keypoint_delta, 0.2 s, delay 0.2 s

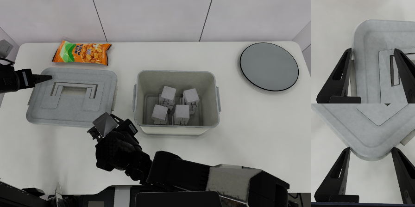R -142 533 158, -60 45 66, 74 -1 68, 57. L -348 523 302, 39 74 55, 91 -40 -10, 59. Camera 673, 0 92 38, 100 0 0

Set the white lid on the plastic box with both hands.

R578451488499495500492499495 L585456484499502497508500497
